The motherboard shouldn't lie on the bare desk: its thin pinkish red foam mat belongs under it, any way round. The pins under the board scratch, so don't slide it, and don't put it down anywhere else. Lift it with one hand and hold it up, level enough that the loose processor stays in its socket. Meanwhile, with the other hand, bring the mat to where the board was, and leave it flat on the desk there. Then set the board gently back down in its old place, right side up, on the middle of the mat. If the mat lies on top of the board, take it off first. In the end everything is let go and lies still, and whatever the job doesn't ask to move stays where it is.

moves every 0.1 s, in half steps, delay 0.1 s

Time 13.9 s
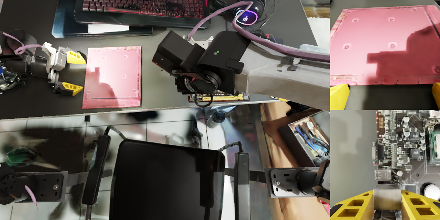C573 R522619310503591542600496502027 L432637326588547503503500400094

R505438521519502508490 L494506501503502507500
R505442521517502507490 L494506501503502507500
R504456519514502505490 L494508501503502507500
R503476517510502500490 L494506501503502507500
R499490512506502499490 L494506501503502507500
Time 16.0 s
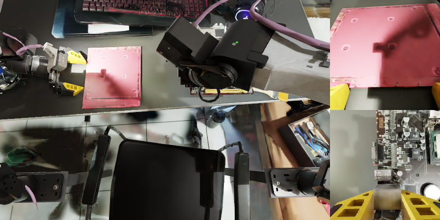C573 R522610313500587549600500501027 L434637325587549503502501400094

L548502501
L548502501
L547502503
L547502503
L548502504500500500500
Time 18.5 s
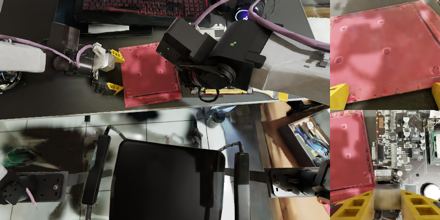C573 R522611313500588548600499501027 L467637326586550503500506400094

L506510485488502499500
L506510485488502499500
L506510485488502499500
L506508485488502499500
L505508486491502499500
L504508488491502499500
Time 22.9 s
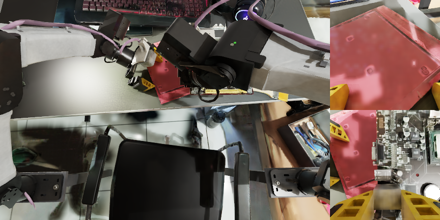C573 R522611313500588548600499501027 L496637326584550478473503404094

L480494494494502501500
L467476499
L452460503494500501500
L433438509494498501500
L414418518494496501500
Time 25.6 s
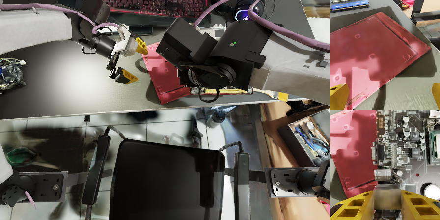C573 R522611313500588548600499501027 L484626327583550476472500404094

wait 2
L510506507498486506500
L519510515498472510500
L527510521499460516500
L535494537505454518500
L543482547509452518500
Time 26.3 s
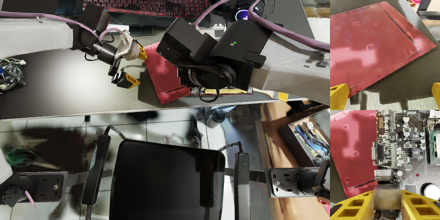C573 R522611313500588548600499501027 L485632326582554482484492402094

L543482554511448520500
L537488555509444518500
L532494552508442520500
L530492552508442520500
L531488553509442518500
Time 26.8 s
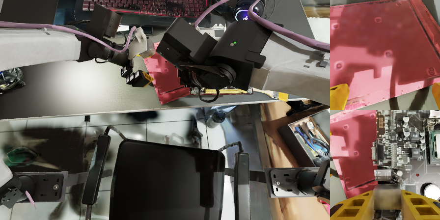C573 R522611313500588548600499501027 L492634330576565503512491401094

L528484554509442518500
L530482555510442517500
L529484557511444515500
L526490557511446515500
L517502549512460511500
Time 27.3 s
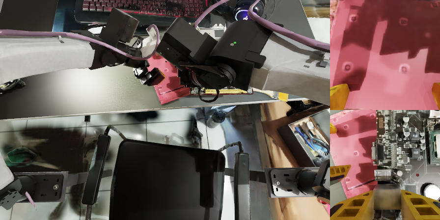C573 R522611313500588548600499501027 L497635334563574522540493409094

L507520539509470508500
L499534529507480507500
L502536526507486505500
L504522522509492501500
L504518519508492503500
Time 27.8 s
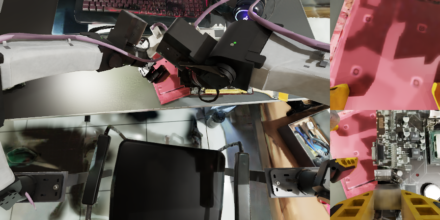C573 R522611313500588548600499501027 L498637337558576531551496414094

L503518514507494505500
L503518514505494503500
L495518504505494503500
L487516494505494503500
L482518480505494503500
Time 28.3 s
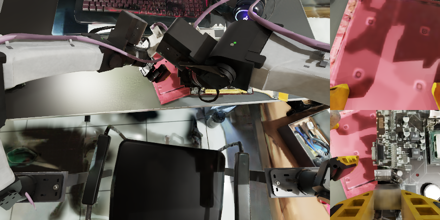C573 R522611313500588548600499501027 L499637338558574533552497415094

L474516470501494506500
L469514461497494508500
L469512457494496508500
L469516454493496510500
L470514452494496508500
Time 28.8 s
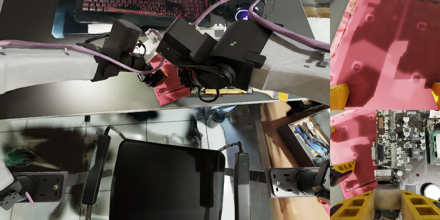C573 R522611313500588548600499501027 L496637335559572536553500415094

L470514452494496508500
L468514451494496508500
L469514454494498508500
L470514452494498508500
L471514453494498508500
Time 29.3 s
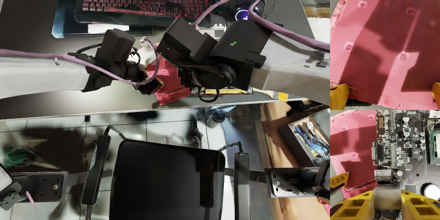C573 R522611313500588548600499501027 L492637328559572537553500415094

L471514453494498508500
L478512465496498509500
L484512474496500509500
L488494482497500508500
L489476485499500509500
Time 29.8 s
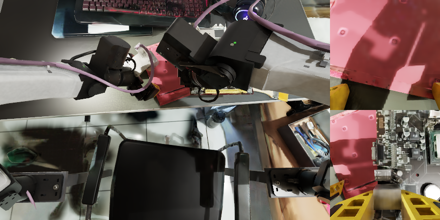C573 R522611313500588548600499501027 L489637324559573536554498416094

L468468483501506498500
L451458486509512487500
L441456491514520476500
L447450507520522468500
L466448510523522467500
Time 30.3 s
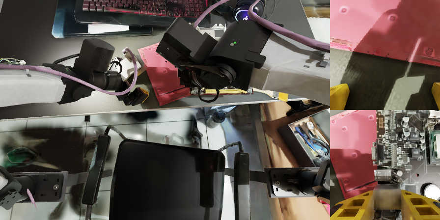C573 R522611313500588548600499501027 L479637319561573531551494414094

L493450507521520473500
L501448506522520476500
L500448507522518476500
L490452508522516479500
L490456508521514480500
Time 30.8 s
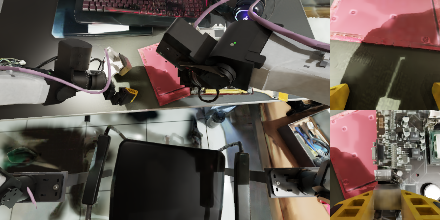C573 R522611313500588548600499501027 L473635319572563528543491410094

L493456507520514482500
L495456507519512484500
L493456507519512484500
L494458505517510485500
L498462506516510487500
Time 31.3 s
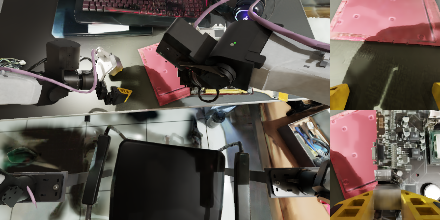C573 R522611313500588548600499501027 L470634319578557527539490408094

L505466506516508491500
L507466507515506493500
L507470507513504495500
L506470509513504495500
L504474508513504495500
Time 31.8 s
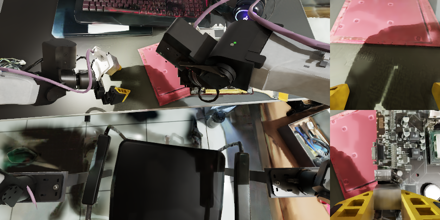C573 R522611313500588548600499501027 L469632319580554526536492407094

L504482505508502496500
L501492503
hold
hold
hold
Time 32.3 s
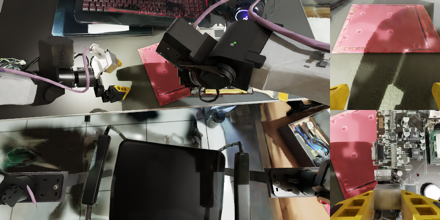C573 R522611313500588548600499501027 L470629320582550528535495406094

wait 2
R517488500 L521500519497498505500
R532478500 L544498538495496507500
R537474499 L553496546494494508500
R550464498 L561510552489492512500
R556460497 L559528548483488517500
R549466495 L550534544480488518500
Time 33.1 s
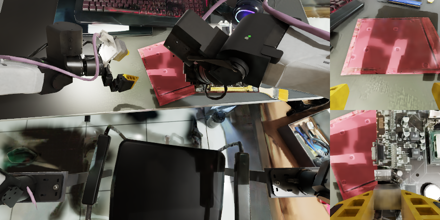C573 R526607313500587549600500500027 L478623328582550529535498406094

R552468495 L551532545482488519500
R553470493 L553532546482486519500
R549476493 L548534543482488519500
R551474494 L551536543482488519500
R551472494 L552538544479488520500
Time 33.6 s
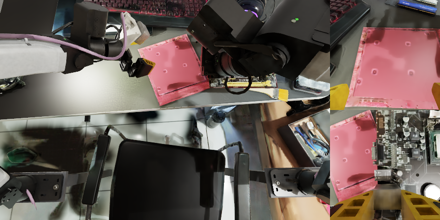C573 R534601314500587549600500499027 L490622338578555530538496408094

R546476493 L548538540482488519500
R533484491 L550540540482488519500
R518494491 L551542538481488521500
R510502492 L547542537481488521500
R507504493 L550546537481488521500
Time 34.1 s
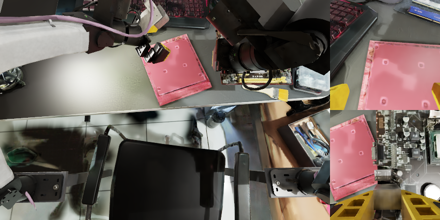C573 R540596314500587549600500500027 L502620349574560530542495409094

R506504495 L545552534480488522500
R506504495 L533556523482488519500
R505502496 L515574506483490517500
R504496498 L503588492483492517500
R502494501 L502588497488494514500
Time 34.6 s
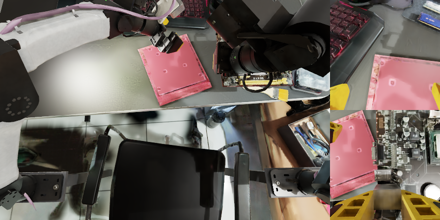C573 R541597313501588548600499501027 L510622355570565530545493411094

R501496503 L504582498492494512500
L505566496494496508500
L507556497495496507500
L507558497495496507500
L506566495495496507500
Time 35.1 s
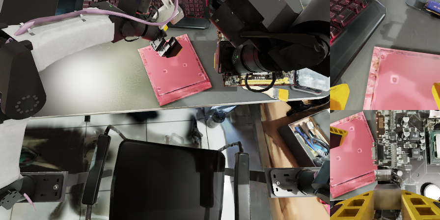C573 R541597313500588548600499501027 L510628356568567529546492412094

L505570493494496508500
L503570492494496508500
L505568493494496508500
L505568493494496508500
L505564493494496508500
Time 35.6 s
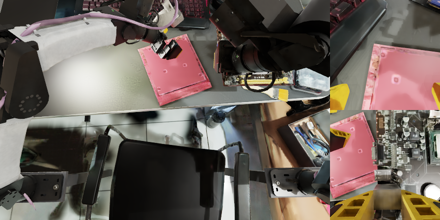C573 R541597313500588548600500501027 L510631356568567529546492412094

L503558492494496508500
L503554492495496507500
L503550492495496507500
L503550492494496508500
L503546492495496507500
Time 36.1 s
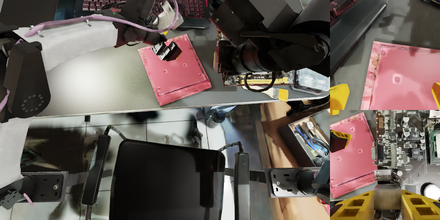C573 R541596313500588548600500501027 L510633356568568529547492412094

L503540492495498507500
L502526497
L497514501
L496514499
L494514498
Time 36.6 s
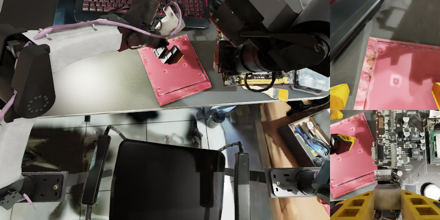C573 R541597313500588548600500501027 L511637355566569529547492412094

L494514498
L494514498
L495512497
L496512495
L496512495
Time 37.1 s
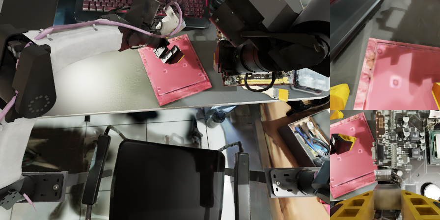C573 R541597313500588548600500501027 L511637355566569529547492412094

L496512495
L496512495
L498510489
L501508481
L507508476496504502500
L511508471496508502500
L516508463496512502500
L524508455496516502500
L528506449494520501500
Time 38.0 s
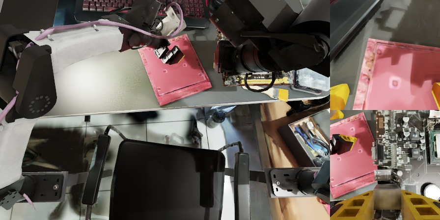C573 R541597313500588548600500501027 L512637355566569530547493412094

L531506448494522501500
L532506447493524500500
L532504447493524500500
L534504443491526499500
L534504443491526499500
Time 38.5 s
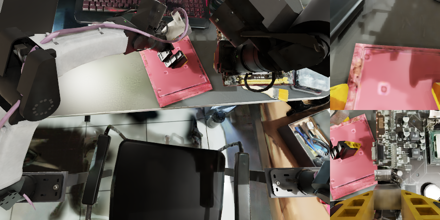C573 R541597313500588548600500501027 L516637351567570526540496408094

L535504442491528499500
L533504442491526499500
L534504441490528498500
L533504442488528499500
L525502449490522498500
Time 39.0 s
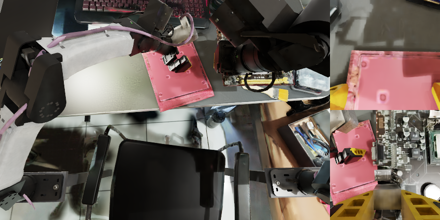C573 R541597313500588548600500501027 L521637346569570519530496405094

L516504455490518500500
L509498462490514500500
L507490469491512499500
L503468471491510499500
L498450474492510497500
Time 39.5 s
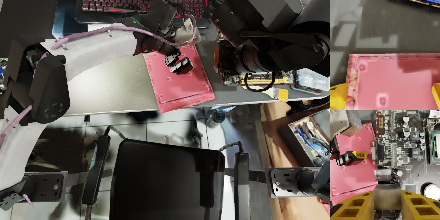C573 R541597313500588548600500501027 L522637345570570515526495403094

L471440468493510495500
L447432464497510493500
L452432464498508492500
L441430476504506488500
L437430486511506484500
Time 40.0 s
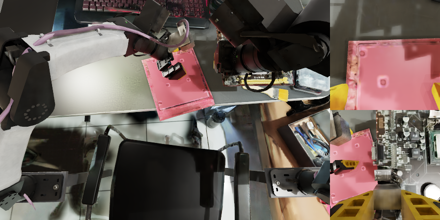C573 R541597313500588548600500501027 L516637338568573509523490403094

L437428486513506485500
L435424489514506483500
L436422490518506481500
L444420490519506479500
L442416492522508479500
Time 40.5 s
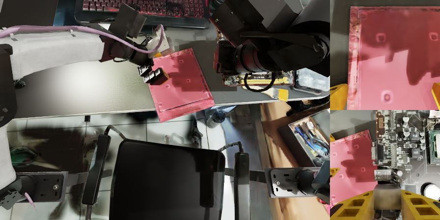C573 R541597313500588548600500501027 L500637332568573508523489403094

L447414495525508478500
L452410496525510478500
L473410503525508478500
L484408509526510477500
L490408508527510475500
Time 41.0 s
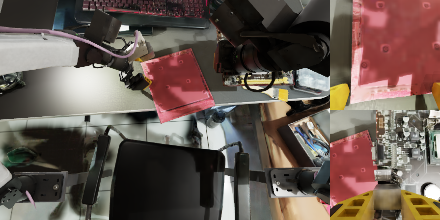C573 R541597313500588548600500501027 L487636329569572508524489403094

L488406506526510477500
L490406510528510478500
L496406512528510478500
L499410512528510478500
L499412509525508478500
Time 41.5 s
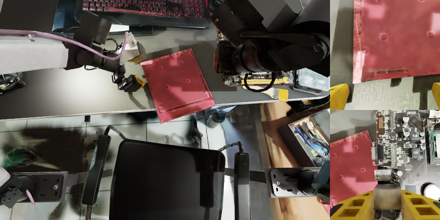C573 R541597313500588548600500501027 L482635327570571509522490403094

L498412510525508478500
L498412510526508479500
L504412515526508479500
L510414514526508479500
L513416516524508480500
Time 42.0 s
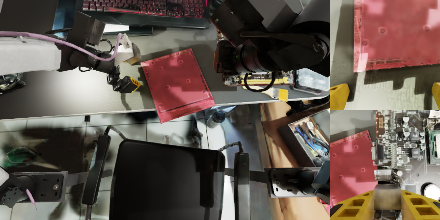C573 R541597313500588548600500501027 L479634326571570509522491403094

L514418515524508480500
L513418516524508480500
L513418516524506480500
L511424515521506483500
L509442511516504487500
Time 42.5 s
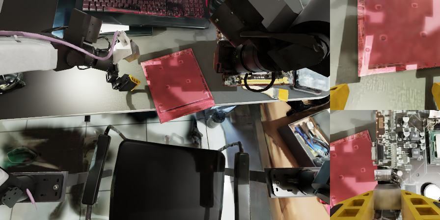C573 R541597313500588548600500501027 L479630327574566511520495402094

L507468505509502494500
L503492502
hold
hold
hold
L498504499
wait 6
L503518485497496493500
L507534473496490485500
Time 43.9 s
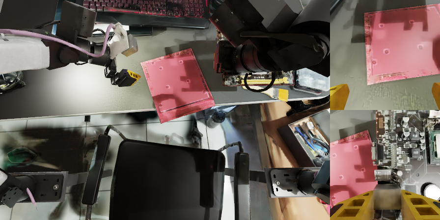C573 R541597313500588548600500501027 L481624328577562514518500402094

L511542464496488478500
L518526474499488473500
L527498492507490473500
L525492505509494477500
L521498505506496480500
